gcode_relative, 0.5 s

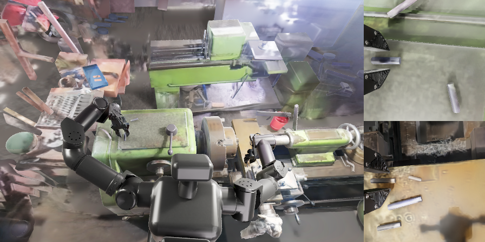R 432 -460 -244, 0 0 -100, 7 -100 0, 26. L 420 411 38, 0 0 -100, 24 -97 -1, 30. Camera -200 23 1154, 56 2 -83, 7 -100 2

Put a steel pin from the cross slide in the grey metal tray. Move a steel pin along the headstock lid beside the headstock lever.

T1 G91 G1 X-0.3 Y-0.5 Z-11.9 A0.0 B0.0 C0.0 S18.4
T2 G91 G1 X-0.2 Y-0.2 Z-14.0 A0.1 B0.3 C-0.1 S22.8
